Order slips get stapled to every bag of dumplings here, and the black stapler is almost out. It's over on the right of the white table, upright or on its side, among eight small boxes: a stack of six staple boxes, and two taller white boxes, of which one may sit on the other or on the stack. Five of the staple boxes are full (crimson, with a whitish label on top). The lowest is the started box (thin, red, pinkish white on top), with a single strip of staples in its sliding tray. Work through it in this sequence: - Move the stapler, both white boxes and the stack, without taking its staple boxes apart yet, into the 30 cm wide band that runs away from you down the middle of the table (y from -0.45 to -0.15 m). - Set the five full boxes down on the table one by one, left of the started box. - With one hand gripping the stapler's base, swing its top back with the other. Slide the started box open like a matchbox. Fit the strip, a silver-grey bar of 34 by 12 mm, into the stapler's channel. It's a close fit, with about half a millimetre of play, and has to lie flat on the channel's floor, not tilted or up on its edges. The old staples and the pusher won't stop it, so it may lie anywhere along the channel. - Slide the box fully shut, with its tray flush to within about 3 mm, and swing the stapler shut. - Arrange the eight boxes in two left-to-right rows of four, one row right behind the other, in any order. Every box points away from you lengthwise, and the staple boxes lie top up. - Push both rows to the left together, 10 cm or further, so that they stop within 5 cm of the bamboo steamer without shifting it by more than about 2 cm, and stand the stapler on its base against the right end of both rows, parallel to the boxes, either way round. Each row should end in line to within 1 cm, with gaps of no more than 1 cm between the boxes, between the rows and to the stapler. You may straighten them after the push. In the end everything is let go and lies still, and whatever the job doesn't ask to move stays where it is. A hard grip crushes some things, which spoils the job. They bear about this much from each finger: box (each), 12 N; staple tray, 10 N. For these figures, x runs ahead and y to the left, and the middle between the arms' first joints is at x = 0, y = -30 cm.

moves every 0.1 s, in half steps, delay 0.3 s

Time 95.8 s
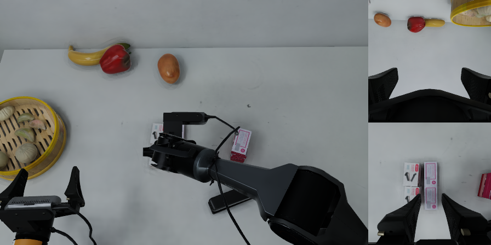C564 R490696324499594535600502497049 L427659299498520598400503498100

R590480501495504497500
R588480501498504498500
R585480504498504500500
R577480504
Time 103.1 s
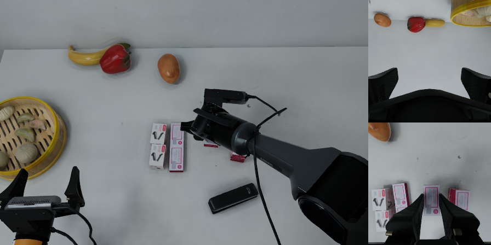C564 R510695335506594533599498488031 L427659299498520598400503498100

R452514515501490504500
R459508511501492506500
R473508508501494506500
R480510504501496506500
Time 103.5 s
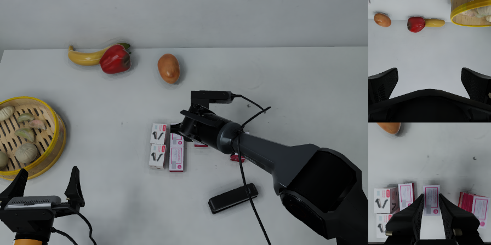C564 R504700337504594533600497494031 L427659299498520598400503498100

R484510503
R488510503
R490510502
R492512502
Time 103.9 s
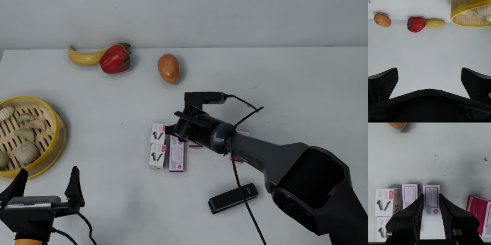C564 R501702338503594533600498497031 L427659299498520598400503498100

R494510501
R496504501
R497498503
R497496503
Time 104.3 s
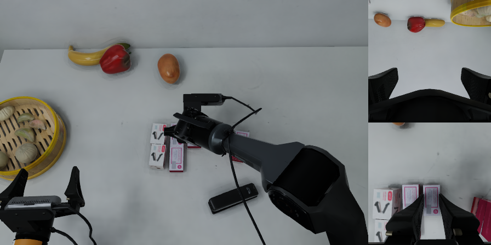C564 R500705338501594533600499498031 L427659299498520598400503498100

R496496501
R496496501
R496496501
R498496500
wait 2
R500498500500500500508
R500498500500500500508
R500498500500500500505
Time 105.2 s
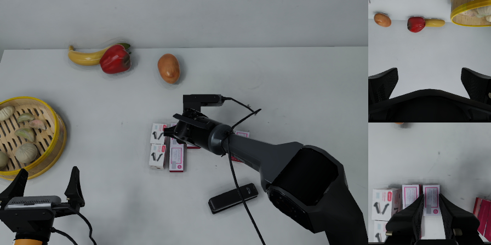C564 R499705338501594533600500498031 L427659299498520598400503498100

hold
hold
hold
R514468497500506500507
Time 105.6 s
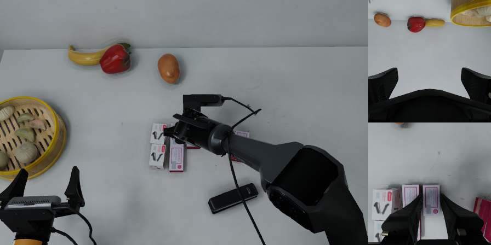C564 R499705338501594533600500498038 L427659299498520598400503498100

R527440492500510500507
R552438485498516500515
R574454474496522499513
R580474472495524497506
R584480471495526497500
R582480474495526497500
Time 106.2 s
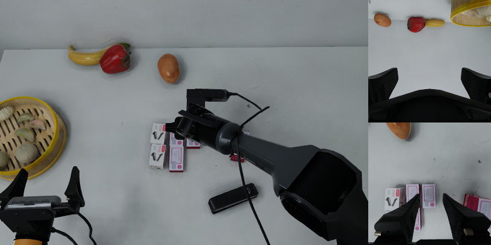C564 R503696337500594535600502495054 L427659299498520598400503498100

R579478479498524498500
R558486485497516497500
R550490487497514497500
R546490488497512497500
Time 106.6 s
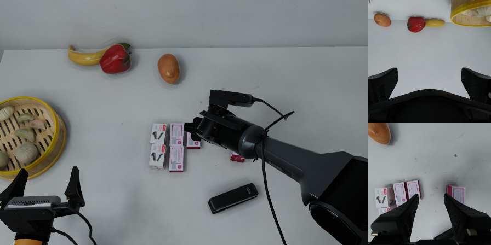C564 R513692333504594534599502483057 L427659299498520598400503498100

R546490488497512497500
R541492489497512497500
R537496490497510497500
R533498491497508497500
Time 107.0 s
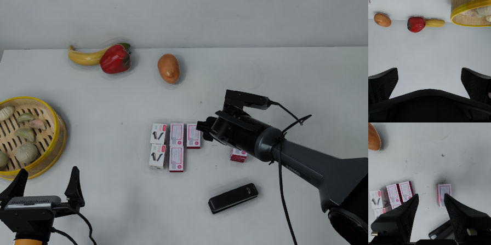C564 R521689331506594533597502475057 L427659299498520598400503498100

R531498493497508497500
R529496494497508497500
R529496492497508497500
R525498492497508497500
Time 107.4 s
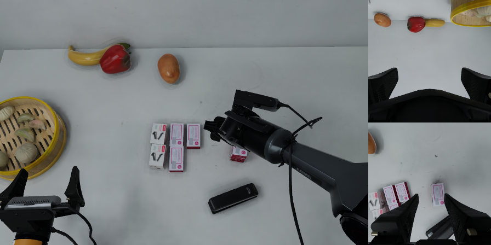C564 R525687330507594533596502472057 L427659299498520598400503498100

R521502493497506497500
R516502497497504497500
R514504497
R514504497
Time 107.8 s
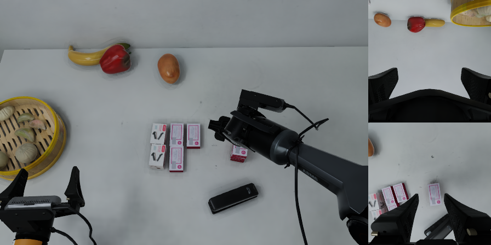C564 R527686329508594533595502469057 L427659299498520598400503498100

R514502497
R512502497
R506502499
hold
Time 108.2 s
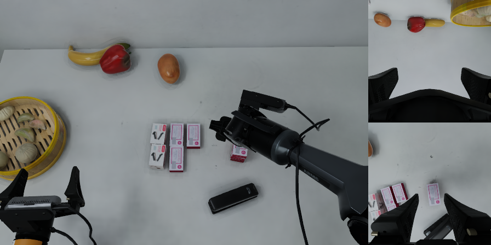C564 R528686329509594532595502469057 L427659299498520598400503498100

hold
hold
R500514500500488500495
R502526500500478500495
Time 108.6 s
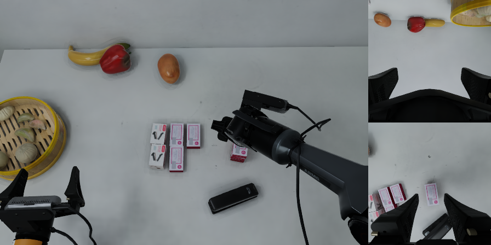C564 R529687329510594532595501468057 L427659299498520598400503498100

R500536500502476500495
R493534506503480503500
R489530506503486503500
R491524506502490502500
R491522506502492502500
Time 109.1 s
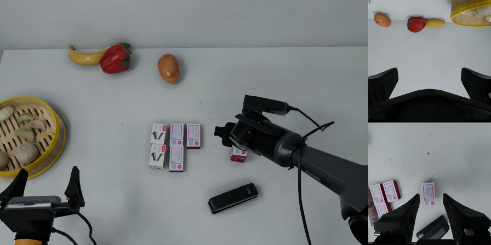C564 R531691327509595531597499475052 L427659299498520598400503498100

R493520504
R491522504
R493524504
R493524504
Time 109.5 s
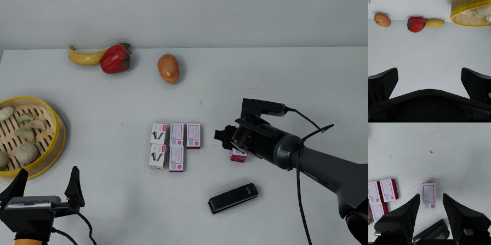C564 R531694328508594532598499480051 L427659299498520598400503498100

R493518504
R493512504
R493508504
R493506504500500502495
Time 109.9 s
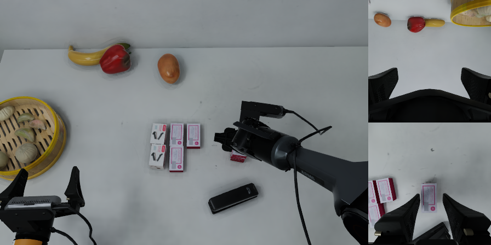C564 R531697328507594533598499481051 L427659299498520598400503498100

R494504501500500502495
R496502501500500502495
R496500501500500502495
R498500500500500500495
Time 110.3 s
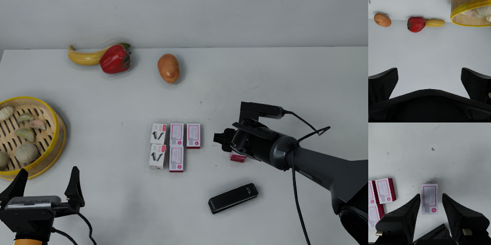C564 R530698328507594533598499481048 L427659299498520598400503498100

R500500500500500500495
R500500500500500500495
R500500500500500500495
R500500500500500500495
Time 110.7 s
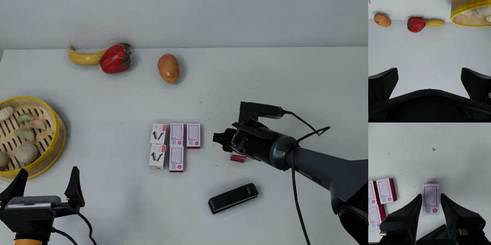C564 R530698328506594533598500481041 L427659299498520598400503498100

R500500500500500500495
R500500500500500500495
hold
hold
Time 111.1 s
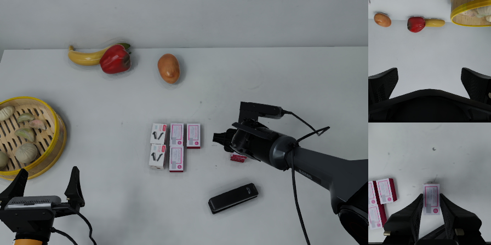C564 R530698328506594533598500481034 L427659299498520598400503498100

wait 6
R487466497500496500500
R474434491500494500500
R450446486500492500500
R428474479498490500500
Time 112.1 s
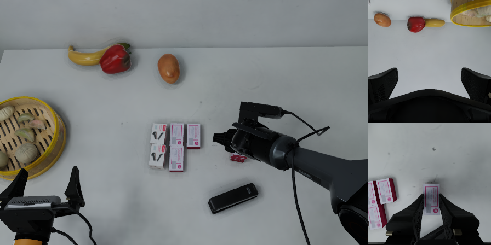C564 R530698328506594533598500481031 L427659299498520598400503498100

R417502475498488500500
R438510481498492500500
R438514481498494500500
R430516480498492500500
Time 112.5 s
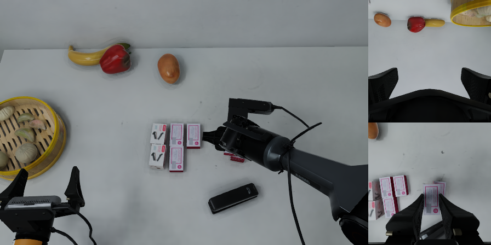C564 R522692327504594534599500487031 L427659299498520598400503498100

R424516480500492500500
R438512481500492500500
R452514486
R461516490500496500500
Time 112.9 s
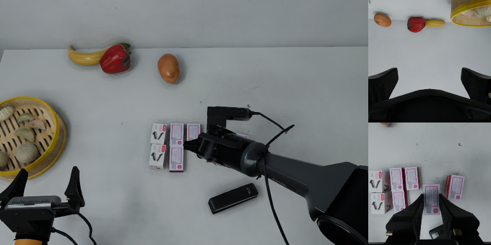C564 R511696324502594533600500492031 L427659299498520598400503498100

R466518493500496500500
R470514494
R472510496502496502500
R479502498
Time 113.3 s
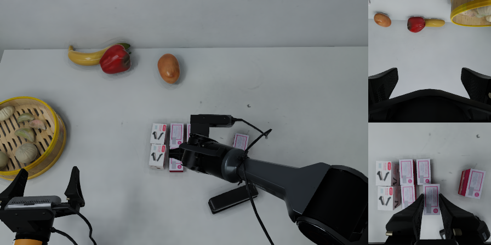C564 R503699321501595533600500495031 L427659299498520598400503498100

R484502503
R487504507
R488508509
R490508510
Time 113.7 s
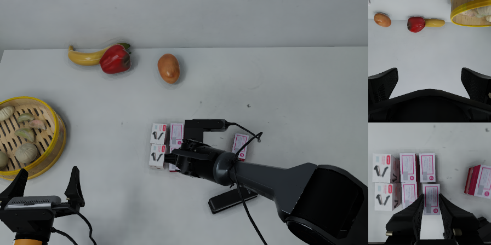C564 R501702320502595532600499496031 L427659299498520598400503498100

R490508510
R490502508
R492498508
R493496508
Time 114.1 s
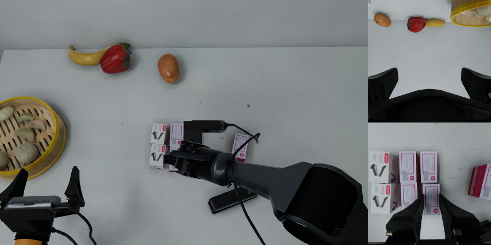C564 R500705320502595532600499497031 L427659299498520598400503498100

R493494506
R493494506
R493494506
R495496505
R497496503
R498496502
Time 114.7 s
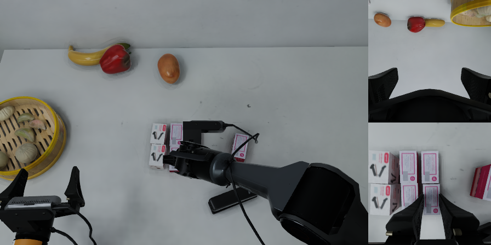C564 R499705321501594533600499498031 L427659299498520598400503498100

hold
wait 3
R500500500500500500509
R500500500500500500509
R500500500500500500505
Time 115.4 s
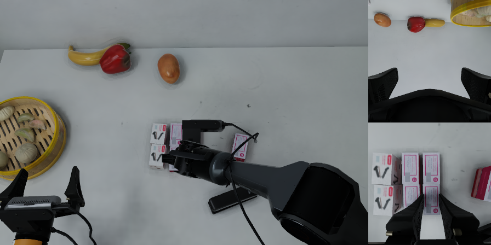C564 R499705321501594533600500498031 L427659299498520598400503498100

hold
hold
hold
R515472503500502498506
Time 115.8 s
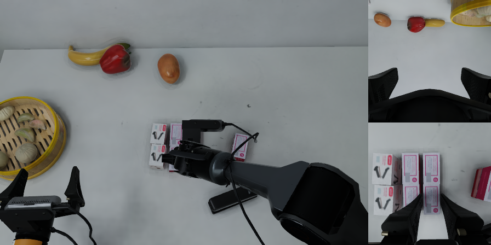C564 R499705321500594533600500498039 L427659299498520598400503498100

R528444506500504498506
R553442509500508500516
R574456510498512498513
R577478506495512497506
R585488504495512495500
R582490502495512497500
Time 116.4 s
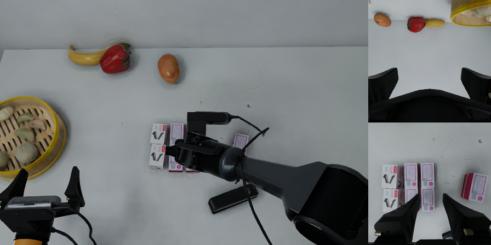C564 R503697324500594535600502495054 L427659299498520598400503498100

R576490502495512497500
R551494499496508499500
R542494497496506499500
R538496496
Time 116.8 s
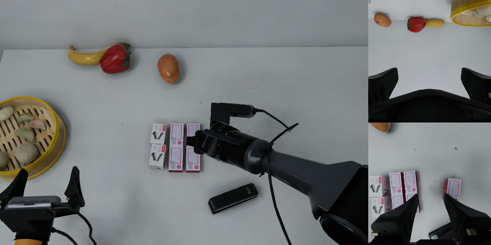C564 R516694327503594535599501488056 L427659299498520598400503498100

R538496496496504499500
R534498495496504499500
R527498494
R523500493498504500500
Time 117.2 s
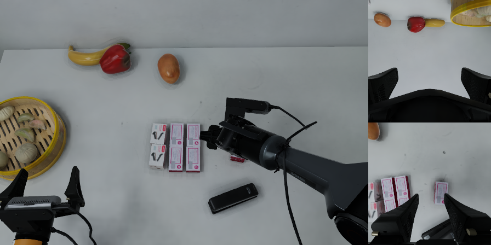C564 R523692328505594534599501485056 L427659299498520598400503498100

R521500493
R519500494
R520500496498504500500
R513500495
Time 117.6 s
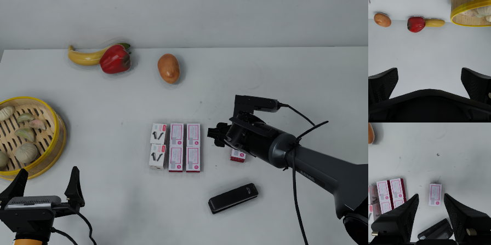C564 R527691329506594534598500483056 L427659299498520598400503498100

R509502494
R504504491
R502504491
R502504491
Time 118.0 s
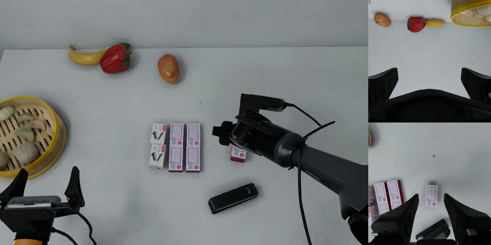C564 R529690329506594534598500481056 L427659299498520598400503498100

R502504491
R501504494
R501502496
hold
hold
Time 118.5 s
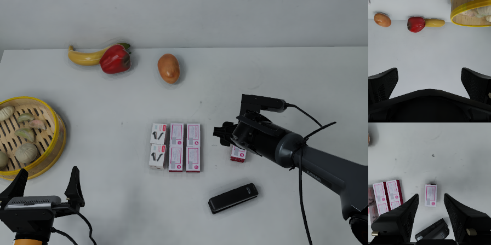C564 R530690329506594534598500481056 L427659299498520598400503498100

hold
hold
R498518500500504500495
R496532501500506500495
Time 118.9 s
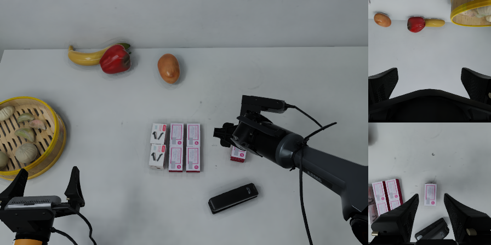C564 R530691328506594533598500481056 L427659299498520598400503498100

R496540501500510500500
R496538501500508498500
R498534500
R498528500
R498526500
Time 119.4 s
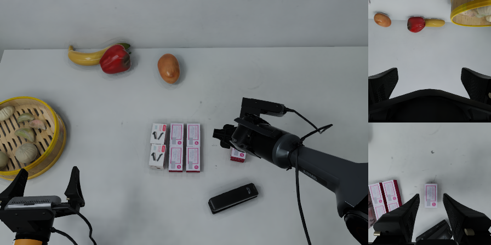C564 R530694328507594533597501477053 L427659299498520598400503498100

R498526500
R498524500
R498524498
R498520498
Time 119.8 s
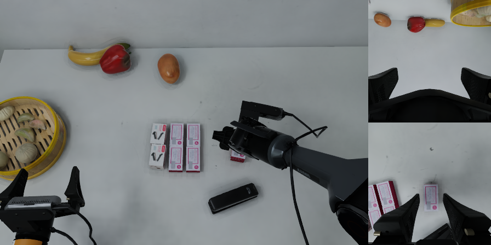C564 R530698329507594532597501475053 L427659299498520598400503498100

R498514498
R500510498
R500508498500498498495
R500508500500498498495
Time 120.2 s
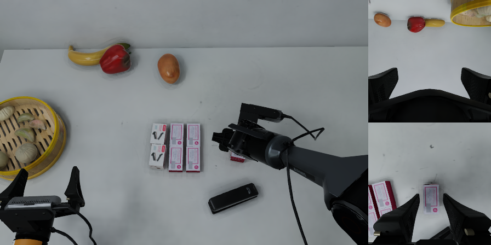C564 R530701329507594533597501475053 L427659299498520598400503498100

R500506500500498498495
R500506500500498498495
R500504500500498498495
R498502500500500498495
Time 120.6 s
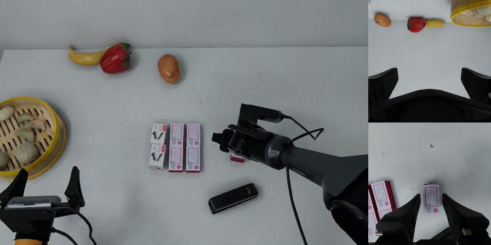C564 R530701329507594533597501475048 L427659299498520598400503498100

R498500500500500500495
R500500500500500500495
R500498500500500500495
R500498500500500500495
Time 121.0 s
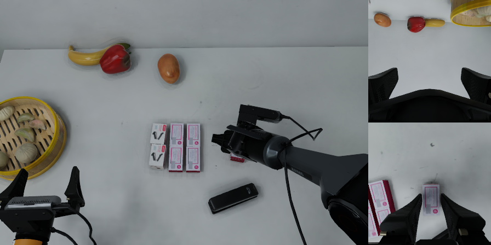C564 R530702328508594532597500476041 L427659299498520598400503498100

R500498502500500500495
R500498500500500500495
hold
hold
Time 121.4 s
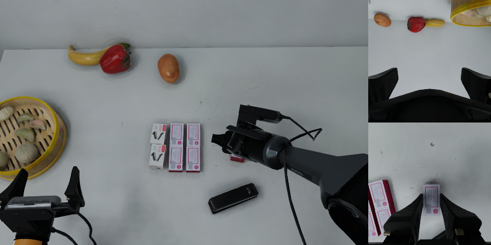C564 R530702328508594532597500476034 L427659299498520598400503498100

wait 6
R482480510500494500500
R463460518500486500500
R440468527500480500500
R433486529500476498500
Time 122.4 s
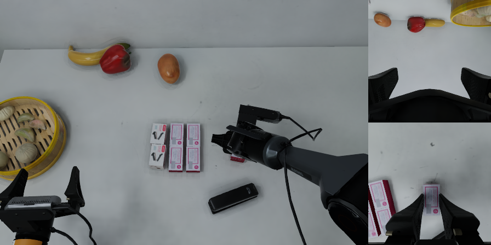C564 R529702329508594532597500476031 L427659299498520598400503498100

R436504526497478497500
R445516520497482497500
R456520516497486497500
R466520512497488497500
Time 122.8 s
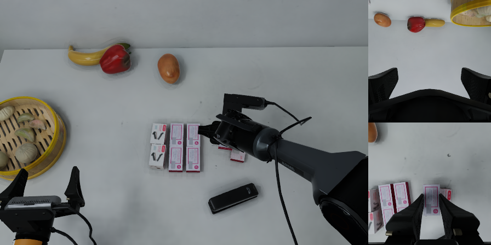C564 R519697334503594535599502487031 L427659299498520598400503498100

R474518510498490498500
R483514506498492498500
R490516502
R494518499
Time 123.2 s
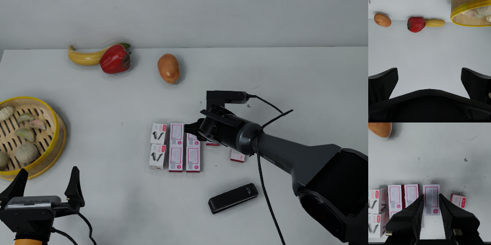C564 R512699338501594535600501495031 L427659299498520598400503498100

R496520499
R496520499
R496520501
R496518501
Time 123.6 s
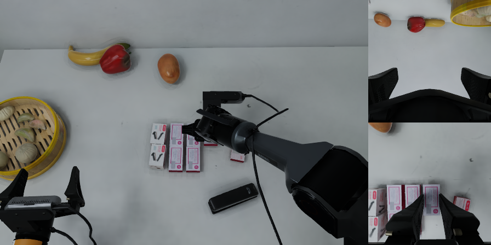C564 R511702338501594534600500497031 L427659299498520598400503498100

R498514500
R500512498
R502508498
R502508498
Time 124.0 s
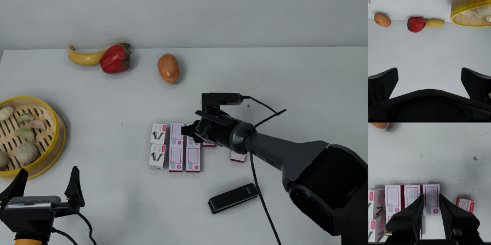C564 R510704338500594533600501497031 L427659299498520598400503498100

R502508498
R502508498
R502506498
hold
hold
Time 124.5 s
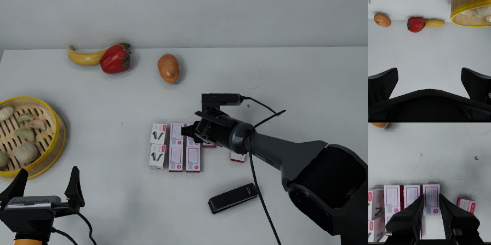C564 R510704338500594534600501497031 L427659299498520598400503498100

hold
hold
R500500500500500500508 L523500513495514503468
R500500500500500500508 L547498529488528509468
R502474491494512501507 L568498538486538511470
